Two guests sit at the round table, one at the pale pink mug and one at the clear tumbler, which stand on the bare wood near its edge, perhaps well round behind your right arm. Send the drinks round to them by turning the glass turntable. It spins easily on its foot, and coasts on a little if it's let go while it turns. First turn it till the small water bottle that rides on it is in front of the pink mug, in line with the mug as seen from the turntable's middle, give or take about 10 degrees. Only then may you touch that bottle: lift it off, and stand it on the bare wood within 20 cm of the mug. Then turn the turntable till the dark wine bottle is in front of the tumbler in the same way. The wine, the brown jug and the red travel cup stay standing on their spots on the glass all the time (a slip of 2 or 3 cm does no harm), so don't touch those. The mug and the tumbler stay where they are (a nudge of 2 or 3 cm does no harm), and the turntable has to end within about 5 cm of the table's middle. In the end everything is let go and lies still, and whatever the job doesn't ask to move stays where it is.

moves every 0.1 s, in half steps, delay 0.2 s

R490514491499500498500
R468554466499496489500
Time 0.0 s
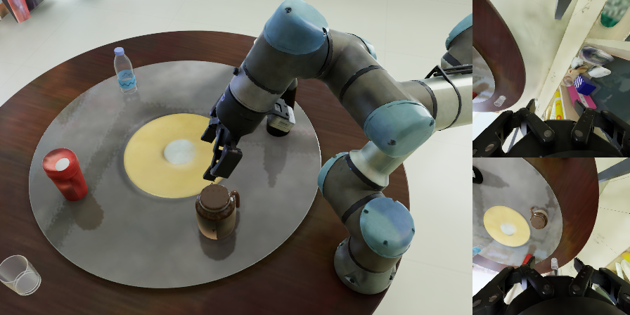C551 R481644366455589495509499400088 L497639220451587497509501400088

R439612434496494476500
R421672408495490465500
R424714397492490459500
R442742400493490455500
R466744410493492455500
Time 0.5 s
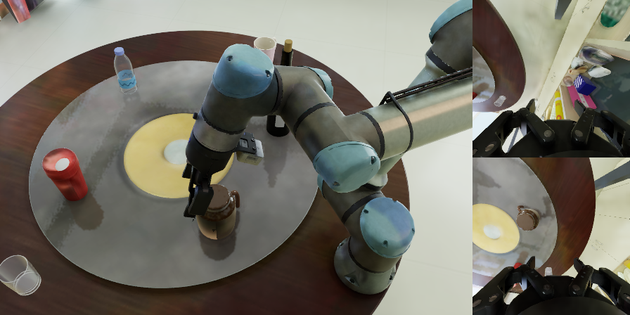C551 R467676349476596490514493401088 L497639220451587497509501400088

R490726429492494459500
R508682448492496467500
R512620470496498478500
R507554488498500491500
R503514497
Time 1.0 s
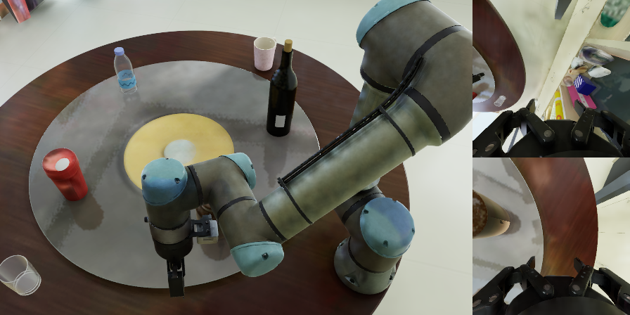C551 R465717336502599484515484402088 L497639220451587497509501400088

hold
hold
hold
R500512500500500500460
R500524500500500500460
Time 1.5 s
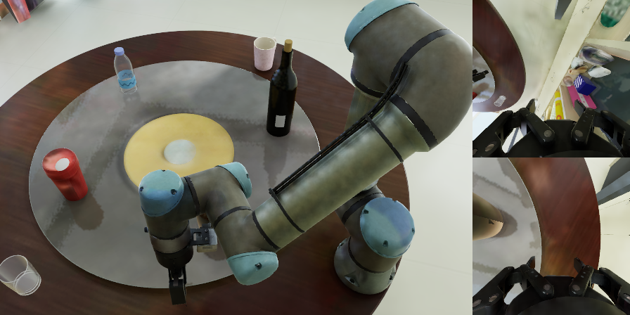C551 R466718336502599484514484402088 L497639220451587497509501400088

R500534500500500500460
R500536500500500500460
R502536501501500498460
R502536501501500498460
R502534501501500498463
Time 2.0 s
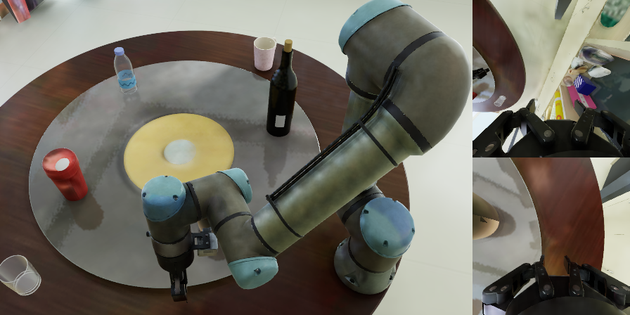C551 R466725336502599484514484402029 L497639220451587497509501400088

R500524500500500500478
R501522502500500500493
R501524502
R501530504
R501528504
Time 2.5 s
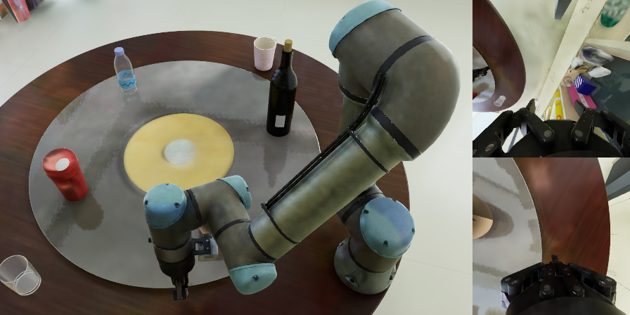C551 R466730336502599484514484402000 L497639220451587497509501400088

R501526504
R501522502
R499520502
R501518502
R501518504
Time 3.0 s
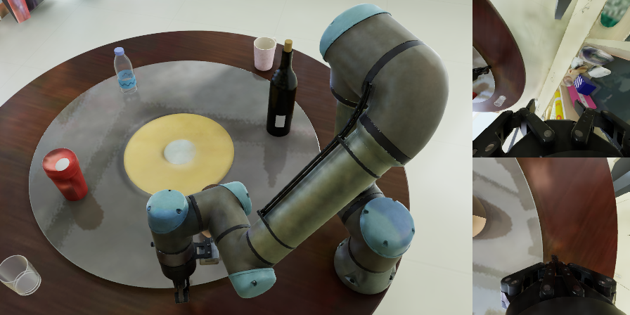C551 R466735337502599484514484402000 L497639220451587497509501400088

R501516504
R499514504
R501512504
R501512504
R501510504
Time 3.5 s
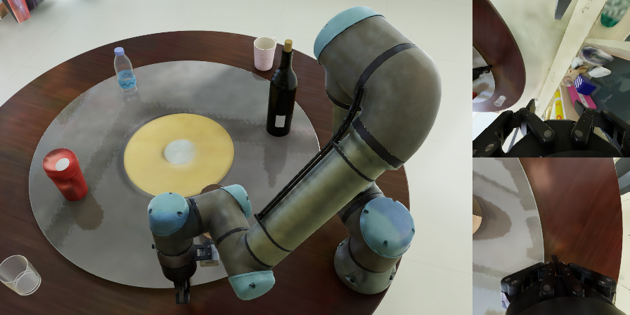C551 R466738337502599484514484402000 L497639220451587497509501400088

R499510504
R499510504
R501510504
R501506502
R501504504
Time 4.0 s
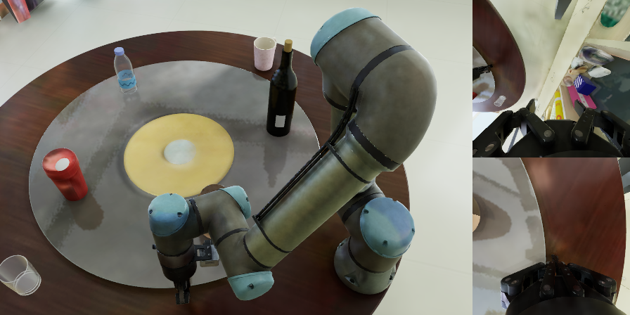C551 R466739338502599484514484402000 L497639220451587497509501400088

R499504504
R498506506
R499506504
R499504504
R501502504
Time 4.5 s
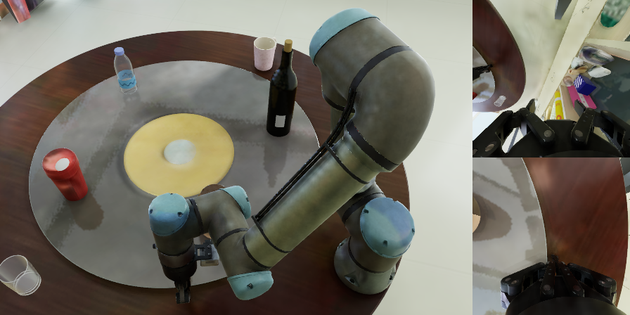C551 R466740339502599484514484402000 L497639220451587497509501400088

R500502506
R500502506
R500502506
R501502504
R499502504
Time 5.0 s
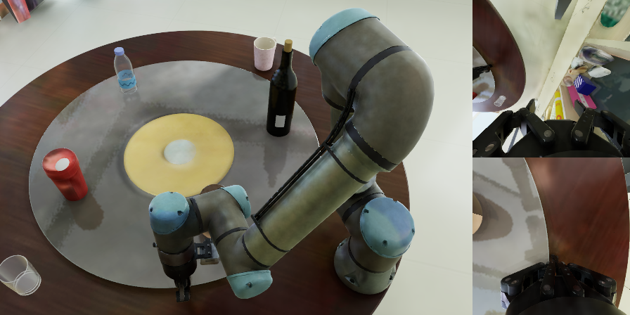C551 R466740340502599484514484402000 L497639220451587497509501400088

R499502504
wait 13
R499502504
R497502503
R495502505
R493502504502502501500
R489502503502504501500
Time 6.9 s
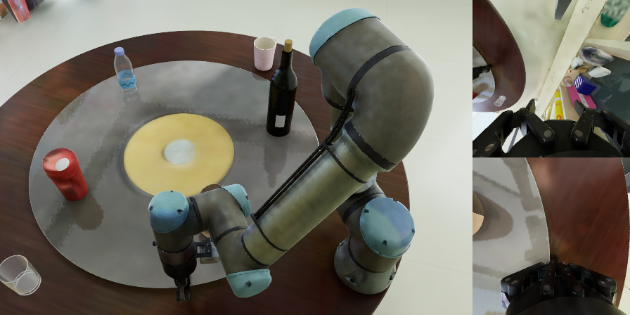C551 R465740340502599484514484402000 L497639220451587497509501400088

R486504505
R481504503500504500500
R481504503501506498500
R474504503501508498500
R470504502502508499500
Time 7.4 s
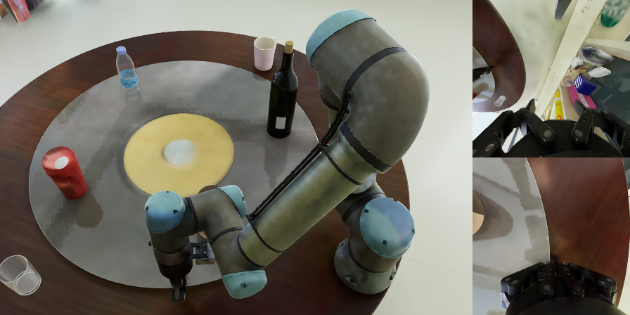C551 R462740339501599483512483402000 L497639220451587497509501400088

R466502503502508501500
R468502504502510501500
R468502504502510501500
R468504504502510499500
R465504505502508499500
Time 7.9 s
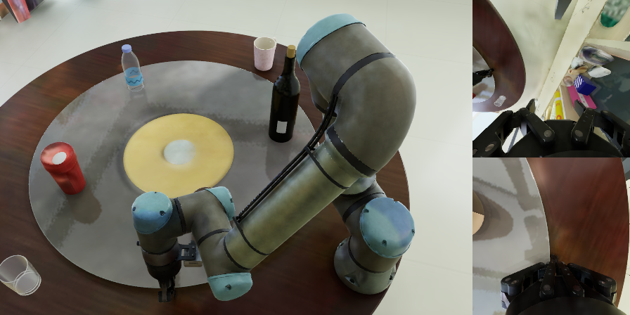C551 R455740339500599484505484401000 L497639220451587497509501400088

R465504505501508498500
R467504506500508500500
R467504506500510500500
R467504506502510501500
R467504506502510499500
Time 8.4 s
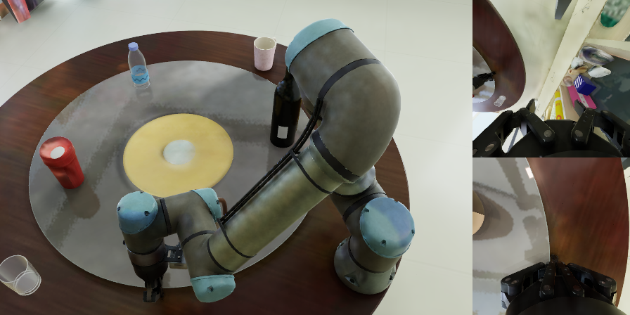C551 R448740339500599484499484401000 L497639220451587497509501400088

R469504508502508499500
R469504508501508498500
R466504510500508500500
R466504510500510500500
R466504510502510501500
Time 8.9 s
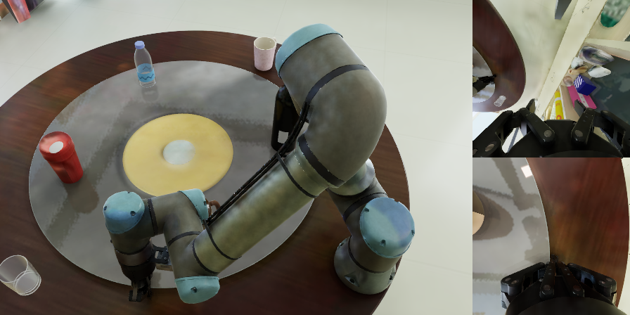C551 R439740339499599484492483402000 L497639220451587497509501400088

R468504510502510499500
R468504510502508499500
R468504512501508498500
R468504512500508500500
R468504512502510499500
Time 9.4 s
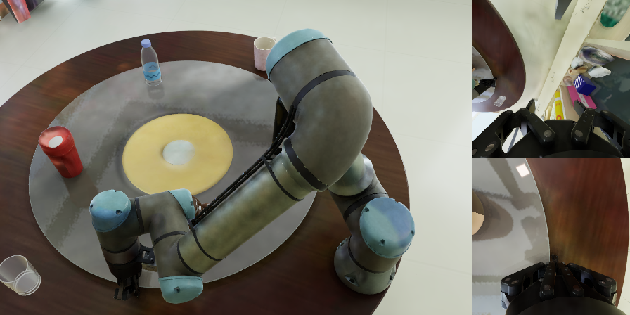C551 R433740340498599484487484402000 L497639220451587497509501400088

R468504512502510499500
R468506512502510499500
R468506512500508500500
R469506515500508500500
R469504515501510498500
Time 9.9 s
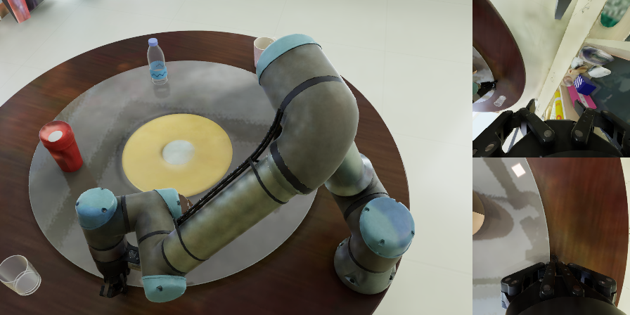C551 R425740341497599484480484403000 L497639220451587497509501400088

R469504515502510499500
R469504516502510499500
R469506516502508501500
R471506517501508498500
R471506517501510498500
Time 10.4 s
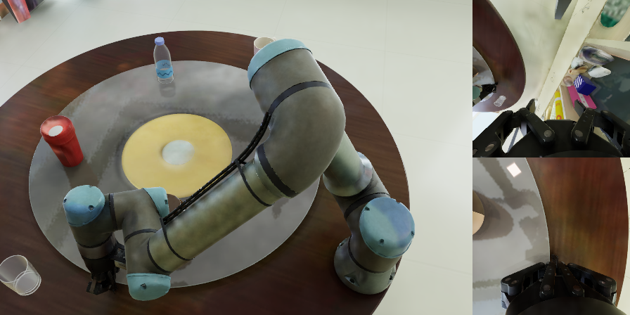C551 R417740343495599484473484405000 L497639220451587497509501400088

R471506517501510498500
R471506517502510501500
R470506519502508499500
R470506519502508499500
R470506519501510498500
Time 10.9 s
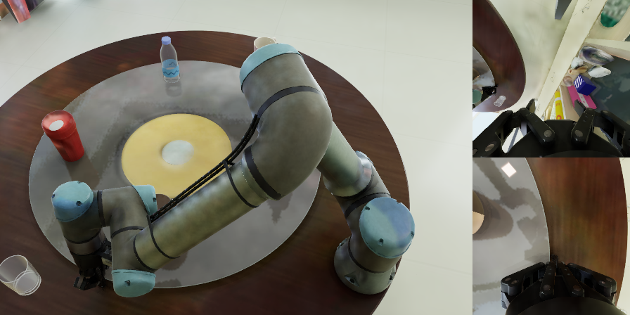C551 R410740345494599485467484407000 L497639220451587497509501400088

R472506519501510498500
R472506519501510498500
R472506519502508499500
R474506520502508501500
R476506520502508501500
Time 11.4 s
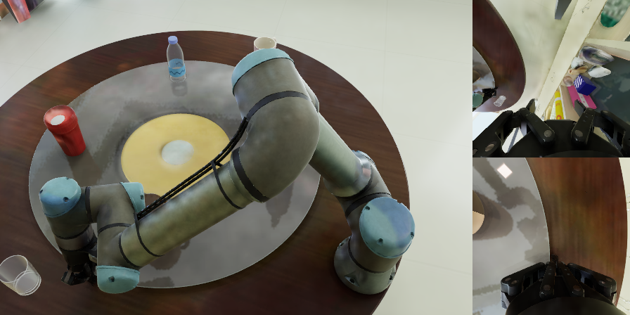C551 R404740348494599485461484409000 L497639220451587497509501400088

R481506516501506498500
R483506516501506498500
R485506517
R485506517501506498500
R488506515502506499500
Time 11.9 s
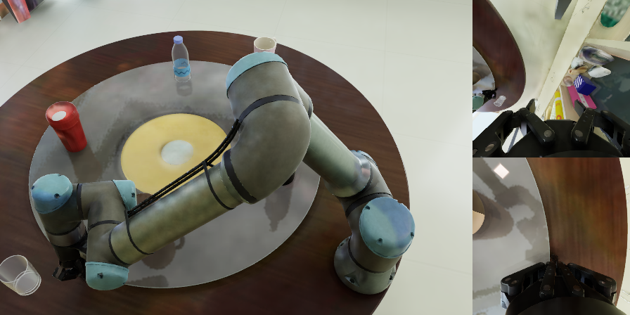C551 R399740350493599485457483411000 L497639220451587497509501400088

R490506516502506499500
R490506514
R490506514501504498500
R492508514
R493508512
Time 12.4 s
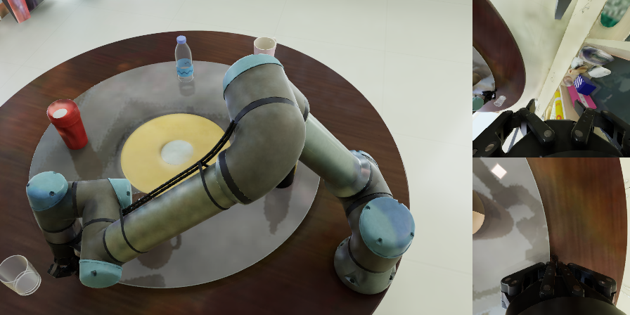C551 R396740351492599486455484412000 L497639220451587497509501400088

R494508513502504499500
R497508512
R497508512
R495508511
R497506512501502498500
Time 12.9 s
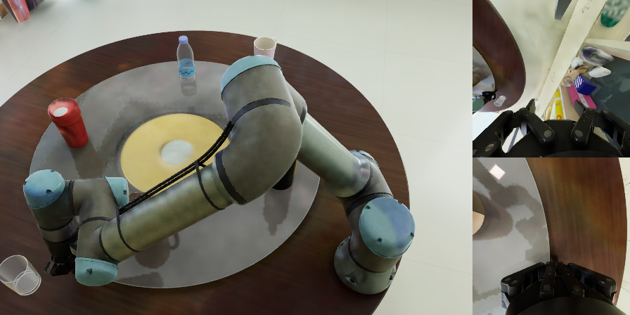C551 R395740352492599486453484413000 L497639220451587497509501400088

R497506512
R497506510
R497508512502504501500
R497508510
R497508510
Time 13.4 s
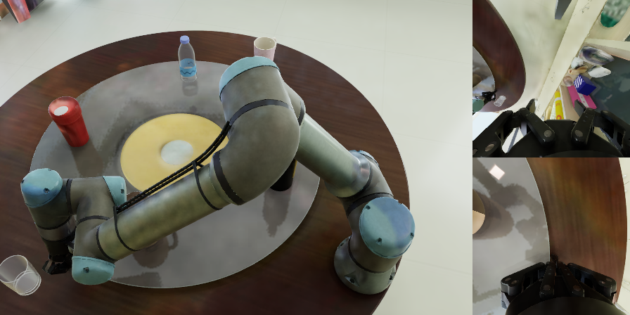C551 R393740353492599486452484414000 L497639220451587497509501400088

R499506510
R499506510
R497506510
R497506512501502498500
R497506512
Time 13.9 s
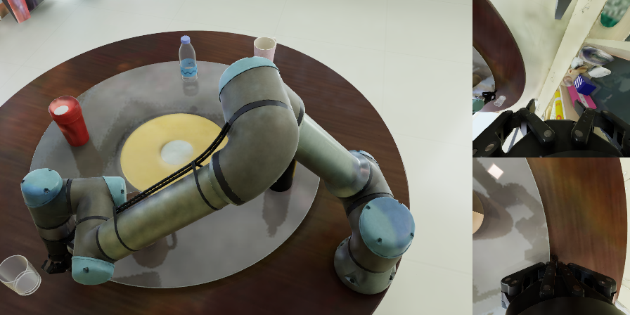C551 R393740353491599486451484414000 L497639220451587497509501400088

R500506508
R502506509
R502506509
R502506509
R502506509
R502506509
R502506509
R502506509
R502506507
R502506507
R502506509
R502506509
R502506509
R528490466502492499500
R589452377502470499500
R650420302501450498500
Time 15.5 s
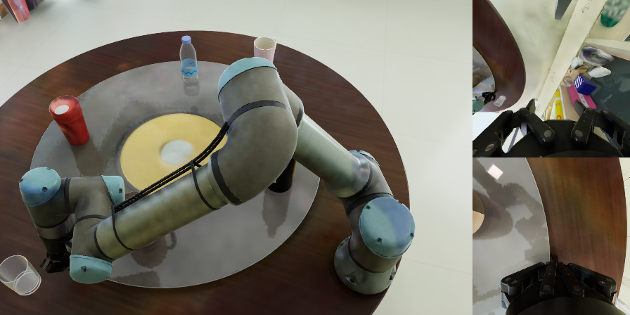C551 R393740353492599486451484414000 L497639220451587497509501400088

R647422320500452500500
R584462409500474500500
R525490478500492500500
hold
hold
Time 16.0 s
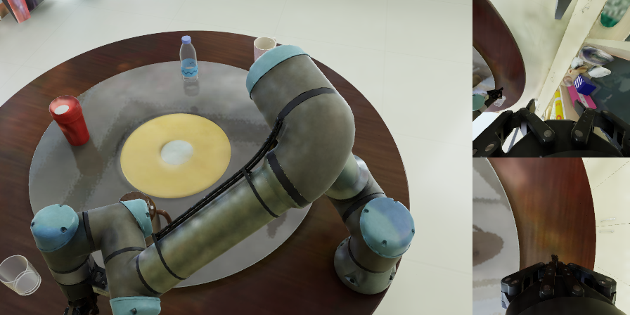C551 R416728324496599485475485404000 L497639220451587497509501400088

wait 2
R512502501500498500500
R548500507500488500500
R599498516500476500500
R649496525500464500500
R681502534500458500500
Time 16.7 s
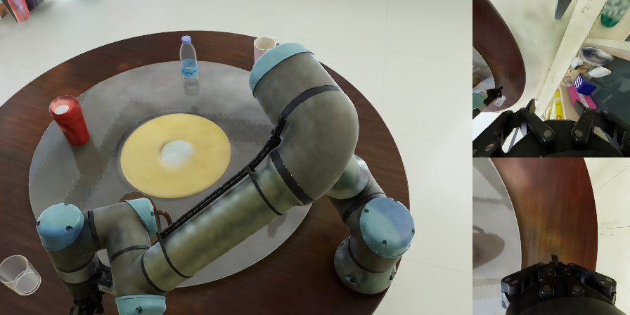C551 R427728326498599485484485402000 L497639220451587497509501400088

R700510543499454502500
R698518549499454502500
R682524549499458502500
R646524541500466500500
R596516528500478500500
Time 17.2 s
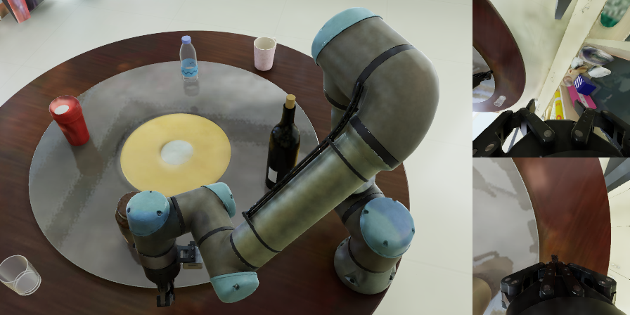C551 R466731336503599485515485402000 L497639220451587497509501400088

R544508514500490500500
R512500503
hold
hold
hold
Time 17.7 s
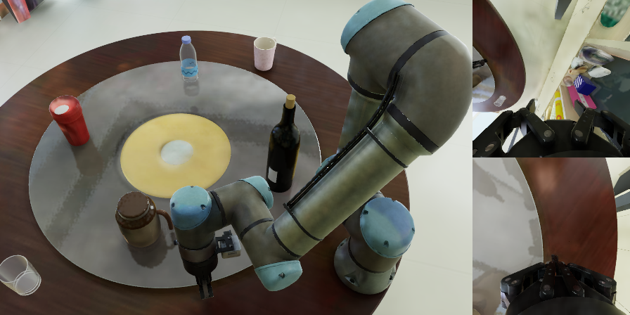C551 R478733339504599485524485404000 L497639220451587497509501400088

hold
R499512502
R499524504
R499532504
R498530508
R497528510
R497520512
R497514510
